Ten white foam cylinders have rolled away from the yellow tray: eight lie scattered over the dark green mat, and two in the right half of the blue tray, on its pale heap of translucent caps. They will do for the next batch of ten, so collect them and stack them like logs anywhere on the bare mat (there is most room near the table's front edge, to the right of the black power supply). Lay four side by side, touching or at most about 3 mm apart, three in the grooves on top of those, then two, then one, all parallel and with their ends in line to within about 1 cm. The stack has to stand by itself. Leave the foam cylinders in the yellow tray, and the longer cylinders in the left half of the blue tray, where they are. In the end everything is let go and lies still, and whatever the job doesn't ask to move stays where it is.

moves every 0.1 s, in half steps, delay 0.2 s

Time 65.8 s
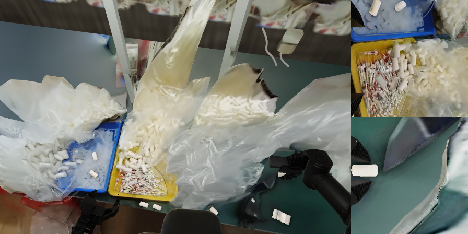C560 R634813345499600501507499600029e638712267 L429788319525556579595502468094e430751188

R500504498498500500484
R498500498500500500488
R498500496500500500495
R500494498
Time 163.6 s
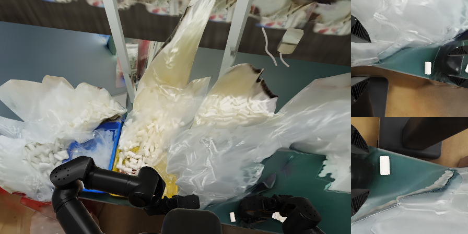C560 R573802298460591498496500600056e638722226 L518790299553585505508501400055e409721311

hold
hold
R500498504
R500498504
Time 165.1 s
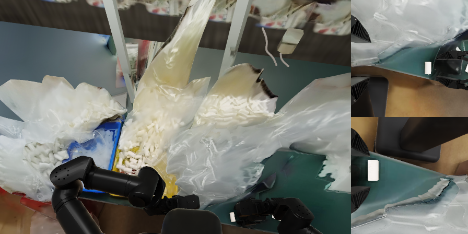C560 R570807296459591498493499600048e639721231 L518790299553585505508501400055e409721311

R493524495
R494522497
R496518496
R496516496
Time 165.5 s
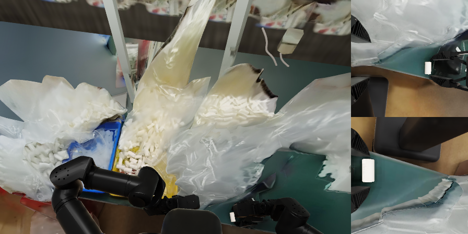C560 R568812296459591498494499600048e640720235 L518790299553585505508501400055e409721311

R500510498498502498484
R502504498498502498484
R502500498500500500488
R500500498500500500495
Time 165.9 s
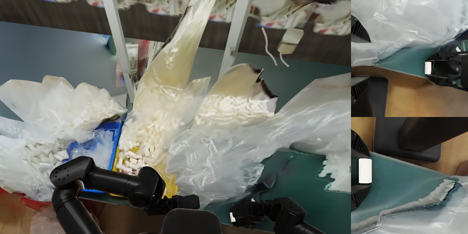C560 R567814296459591498494500600040e640719237 L518790299553585505508501400055e409721311

R504496498
R506490499
R506484499
R506480499
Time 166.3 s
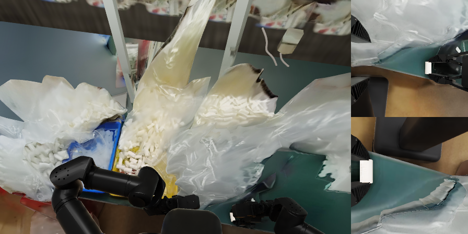C560 R568813296459591498495500600032e640720236 L518790299553585505508501400055e409721311

R504480500
R504480500
R504480500
R504480500
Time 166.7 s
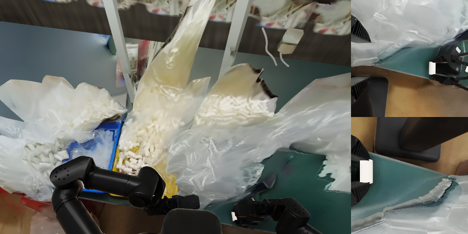C560 R569809296459591498494500600032e640720232 L518790299553585505508501400055e409721311

R502480500
R502478500
R502478500
R502480502
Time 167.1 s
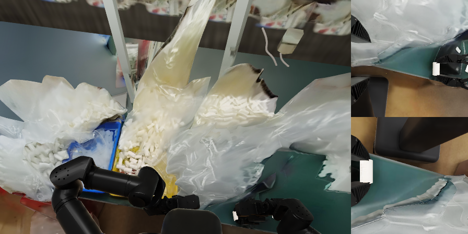C560 R569805296459591498494500600032e639721229 L518790299553585505508501400055e409721311

R502480502
R502478500
R500486500
R500496500
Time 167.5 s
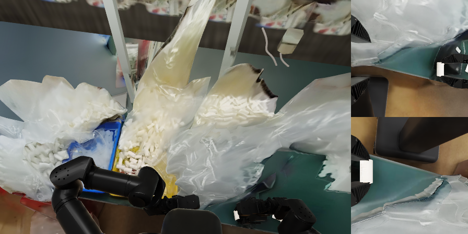C560 R570800296459591498494500600032e638721227 L518790299553585505508501400055e409721311

hold
hold
R523500510500506500500e497502490
R584500532500520498500e488508463
R661498544500540496500e473514432
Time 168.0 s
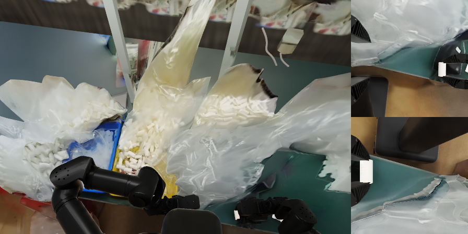C560 R571800297459591499495499600032e637722224 L518790299553585505508501400055e409721311

R720490533499554494500e461516413
R739480497500558496500e453516410
R710478465500552498500e454512424
R639484460498534498500e469508453
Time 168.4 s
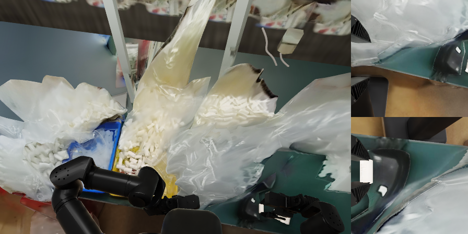C560 R609797301463592511527500596032e632724212 L518790299553585505508501400055e409721311

R558492480498514498500e488504483
R512496497
hold
hold
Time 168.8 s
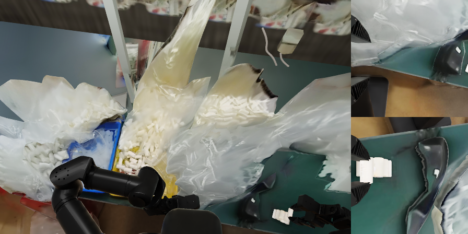C560 R626795296466593515541500591032e627725204 L518790299553585505508501400055e409721311

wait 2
R498506496
R493512493
R489518493
R489520493
R489520495
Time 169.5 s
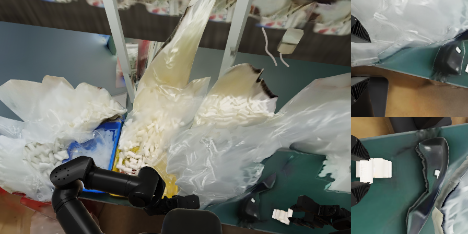C560 R626797296466593515541500591032e626726203 L518790299553585505508501400055e409721311

R490520497
R492516499
R492514501
R496508502500500500518
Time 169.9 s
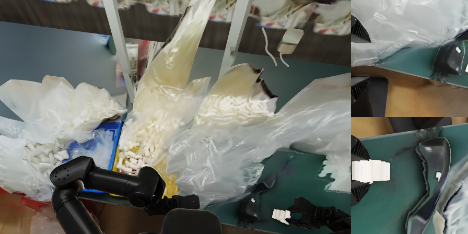C560 R624800295466593515541500591032e626726203 L518790299553585505508501400055e409721311

R498504500500500502518
R498500500500500500514
R498500500500500500506
R500494500
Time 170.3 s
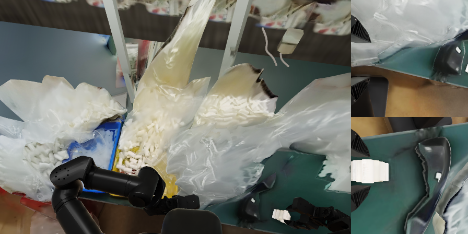C560 R624801295466593515541500591048e626726203 L518790299553585505508501400055e409721311

R504490498
R506484497
R504480498
R504476498
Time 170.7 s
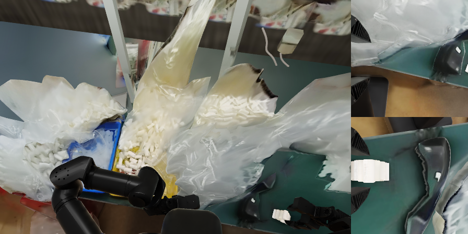C560 R624800295466593515541500591050e626726203 L518790299553585505508501400055e409721311

R502476498
R502478500
R502478500
R502478498
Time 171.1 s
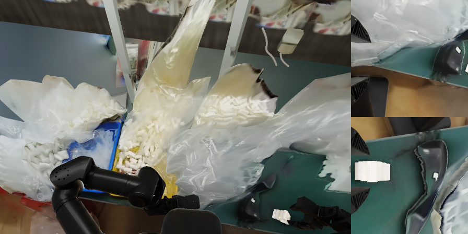C560 R625795295466593515541500591050e625725202 L518790299553585505508501400055e409721311

R500478498
R500478500
R500478500
R500478500500500500520
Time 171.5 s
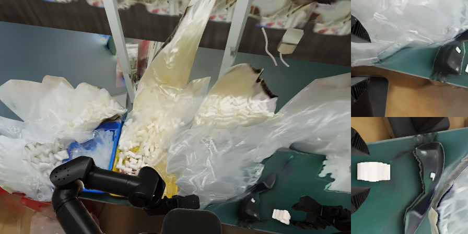C560 R625791294466593515541500591050e625725201 L518790299553585505508501400055e409721311

R500478500500500500520
R500486500500500500516
R500496500500500502506
hold
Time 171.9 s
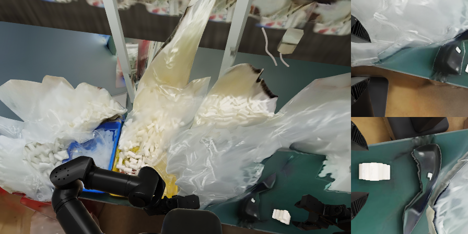C560 R625786294466593515541500591068e625725201 L518790299553585505508501400055e409721311

hold
hold
hold
hold
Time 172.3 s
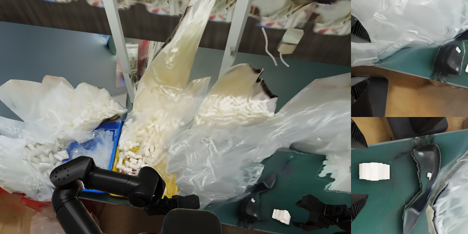C560 R625786294466593515541500591070e625725201 L518790299553585505508501400055e409721311

hold
hold
hold
hold
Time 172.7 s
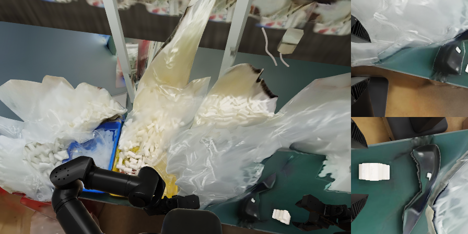C560 R625786294465593515541500591070e625725201 L518790299553585505508501400055e409721311

hold
hold
hold
hold
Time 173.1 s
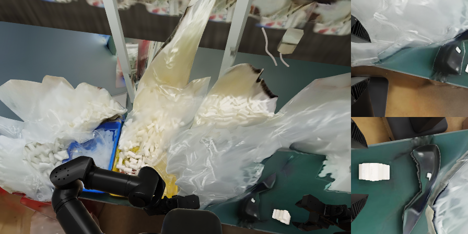C560 R625786294465592515541501591070e625725201 L518790299553585505508501400055e409721311

hold
hold
hold
hold
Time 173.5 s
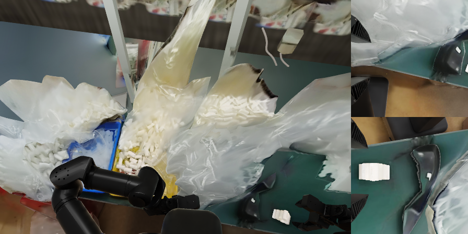C560 R625786294465592515541501591070e625725201 L518790299553585505508501400055e409721311

done
